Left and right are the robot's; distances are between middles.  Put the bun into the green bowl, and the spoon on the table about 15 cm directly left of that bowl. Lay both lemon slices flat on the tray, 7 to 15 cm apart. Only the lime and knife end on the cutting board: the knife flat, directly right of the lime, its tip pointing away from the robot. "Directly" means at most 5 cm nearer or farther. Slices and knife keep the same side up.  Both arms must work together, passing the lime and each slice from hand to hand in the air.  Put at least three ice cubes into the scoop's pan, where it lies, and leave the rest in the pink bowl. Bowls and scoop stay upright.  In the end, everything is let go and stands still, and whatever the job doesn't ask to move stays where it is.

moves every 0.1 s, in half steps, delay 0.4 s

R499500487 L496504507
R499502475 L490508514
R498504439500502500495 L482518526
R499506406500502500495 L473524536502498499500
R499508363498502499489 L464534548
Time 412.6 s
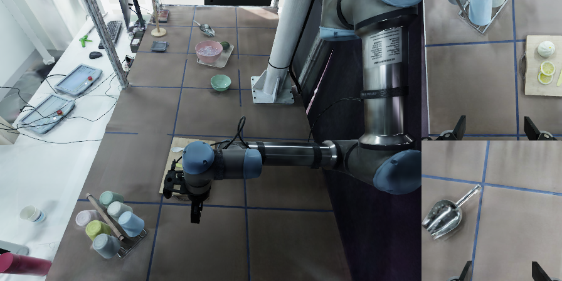C556 R500703746500600504491496600087 L489689310496600494510506599087

R498510329498504499489 L457540558502496499500
R498512302498504499486 L445552576502494499500
R498514285498504501489 L437560590502494499500
R498514277498504501486 L430568601504494499500
R499514273498504501489 L426574608505494497500
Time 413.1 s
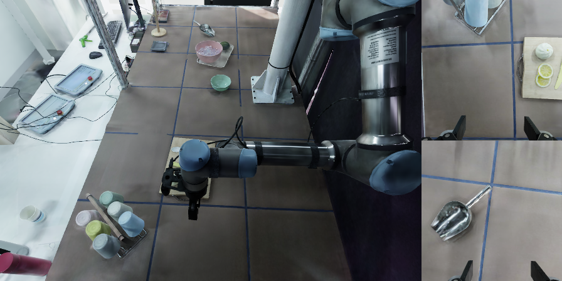C556 R499704731500600504492496600081 L485692316497600495509505599087

R500514271498504499486 L423576611505494497500
R500514270498504499488 L422578613505494497500
R498514269498504499485 L422578615505494497500
R500514270498506499488 L422578615505492497500
R500514270498506501485 L422578613505492497495
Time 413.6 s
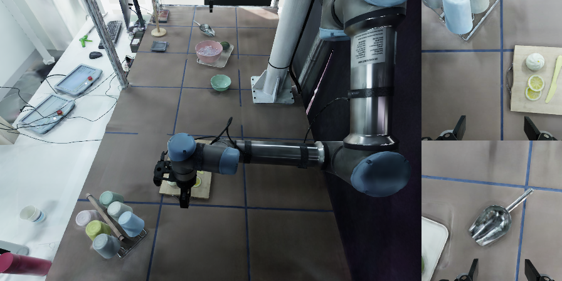C556 R499706701500600503494497600069 L476701329498600497506503600087

R501514268498506501489 L423578611502494499495
R501514268498504501486 L426580608502494499495
R501514268498504501489 L429582605502494499490
R500514270498504499486 L443582584
R500514271498504499489 L457582565
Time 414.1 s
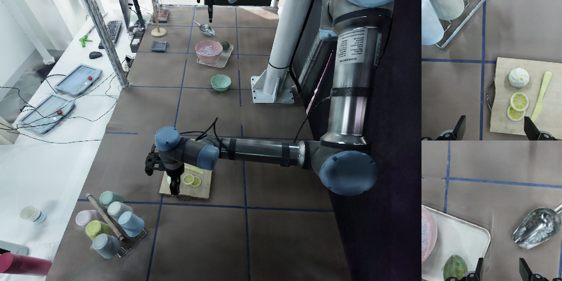C556 R498709667500600502497498600054 L464713346499600499502501600087

R501512290498504499487 L471576544
R500510309498504499491 L481570530
R500508351498504499492 L488558520
R501508386498504499495 L492546512
R500504425 L496532507
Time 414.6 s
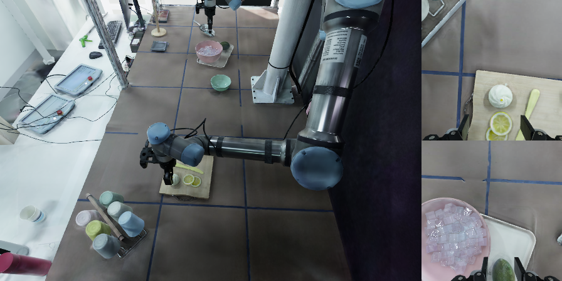C556 R498711633500600501499499600040 L455725358500600500499500600077

R500502456 L497520503
R500502477 L499510502
R501502488 L499506502
R500502494
hold
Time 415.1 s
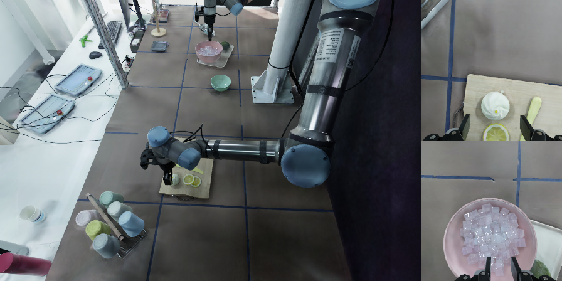C556 R498712613500600500501500600032 L454732360500600500499500600077

hold
hold
hold
hold
R499506504500498500500 L500502500
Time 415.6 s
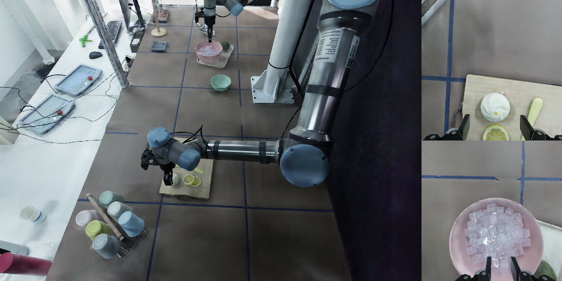C556 R498712612500600500501500600032 L454733361500600500499500600077

R496512505500496500500 L500506500
R490530506500492500500 L500514500
R485546508500488500500 L498522499
R481564509500484500500 L498532501
R476580510500484500500 L498540501502498499500
R481582509500486500500 L499544502
R486580506500488500500 L499546502
R491566504499492502500 L499544502
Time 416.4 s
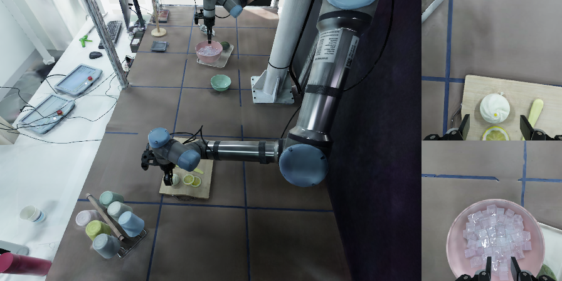C556 R497716613500600500498500600032 L454735361500600500499500600077

R496552501499494502500 L499540502
R498536499 L500532500
R500524500 L500526500
R500514500500498500468 L500516500500500500460
R500508500500500500468 L500510500500500500460
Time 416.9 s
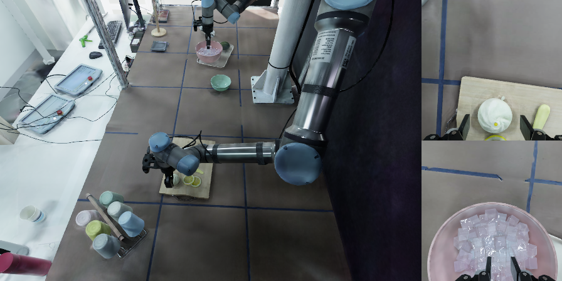C556 R494728614500600500491500600032 L454742361500600501499499600077

R500504500500500500468 L500506500500500500460
hold
R500502500500500500476 L500502500500500500460
R500500500500500500480 L501500498500500500460
R502500501500500500480 L501500498500500500460
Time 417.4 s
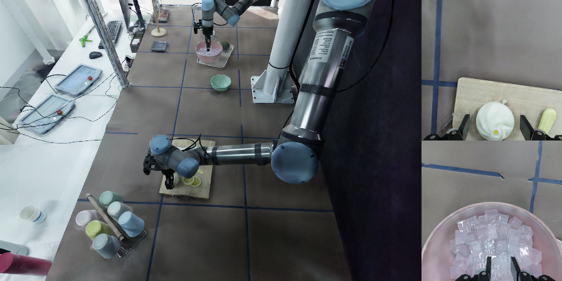C556 R494730614500600500491500600022 L454745361500600501499499600062

R502494501500500500480 L501492498500500500460
R502488501 L502482499
R502476501 L502454501
R500466500 L503428503
R499450502 L515410535
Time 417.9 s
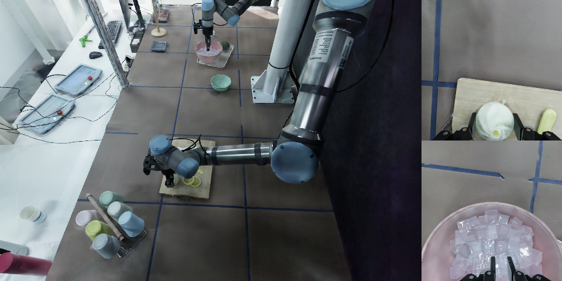C556 R494731614499600500491500600020 L454745361500600501499499600058

R497440503 L526402570
R498424516500496500490 L544422618
R496414528500492500490 L558444656
R496418553500488500490 L569468684
R493426575500484500490 L577482700
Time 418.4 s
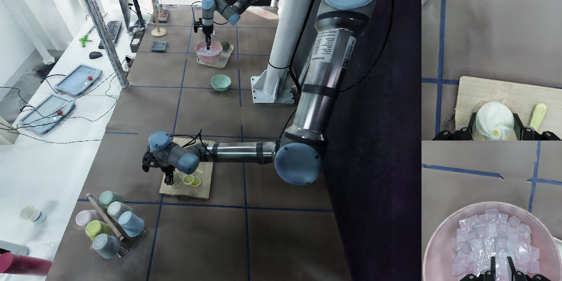C556 R494726614500600500491500600020 L455735365500600501499499600058

R491444599500480500490 L579488707
R489460620500476500490 L582492712
R489478636500472500490 L581494714
R488490646500468500490 L580494718
R488500653498466499490 L580494718
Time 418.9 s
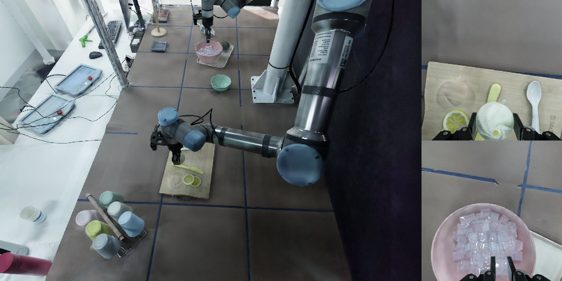C556 R494715623500600501484499599020 L464730392500600501499499600058

R489508657498466499490 L582494718
R489516659500466500490 L582494718
R488520661500466500490 L582494718
R488524661500466500490 L582494718
R488526661500466500490 L582494718
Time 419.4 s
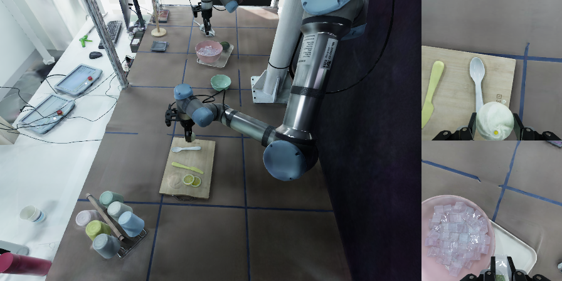C556 R492714642500600501470499595020 L475729421500600501499499600058

R489528659500466500490 L580494718
R489530659500466500490 L580494718
R489530659500466500490 L580494718
R489530657500466500490 L582494718
R490530655500468500490 L582492718
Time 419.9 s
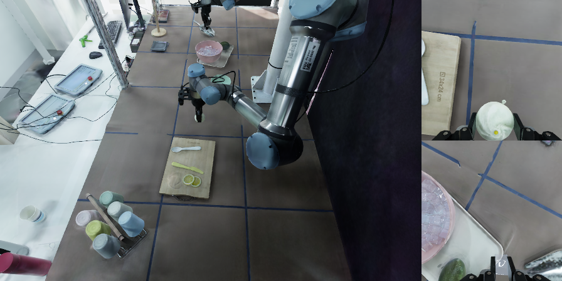C556 R490718668500600501452499588020 L488729457500600501499499600058

R488530653498470499490 L580494718
R489542634498474499490 L580496718
R492554616498476499490 L580496718
R493566592500480500490 L579496713
R496574574499484502490 L578498709
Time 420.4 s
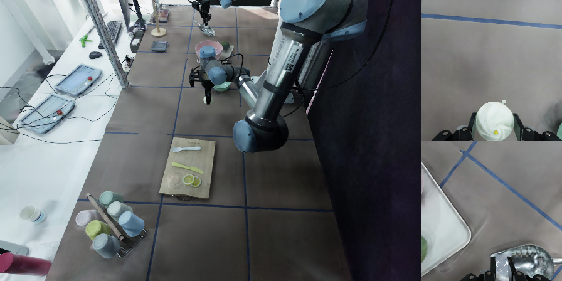C556 R488723691500600501438500578020 L500729491500600502499498600058

R497578549499488502490 L568526681
R498578531499492502490 L559554654
R498572516 L541580607
R498562508 L526596570
R499550502 L514592537
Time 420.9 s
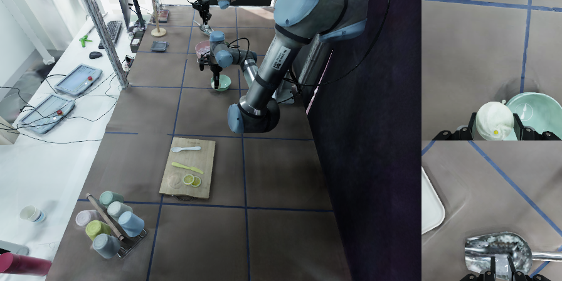C556 R487733705500600500430500572020 L511729522500600501499499600058

R498540499 L507582519
R498528499 L504562507
R498520499 L501542502
R498512499500500500514 L499526502498500499514
R498506499500500500512 L500514500498500499511
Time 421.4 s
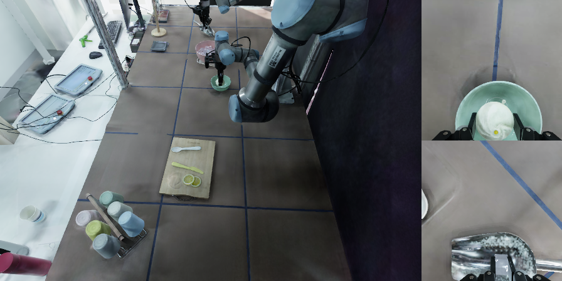C556 R487742707500600500429500571020 L515741532500600501499499600058

R498502499500500500512 L500506500498500499511
R501500498500500500512 L500502500500500500511
R501500498500500500511 L500500500500500500510
hold
hold
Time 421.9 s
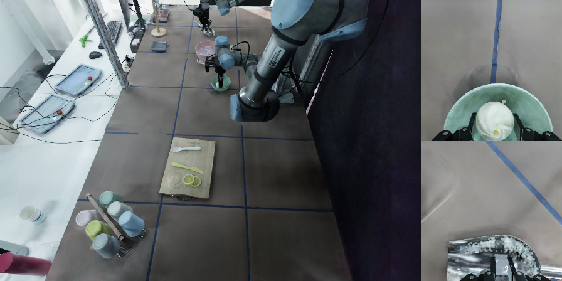C556 R487744707500600500429500570020 L515746533500600501498499600059

hold
R498492499 L500490500
R498486499 L500480500
R500474500 L499454498
R499462502 L497428497
R501448496500502500500 L483410464
R500438492 L471400432
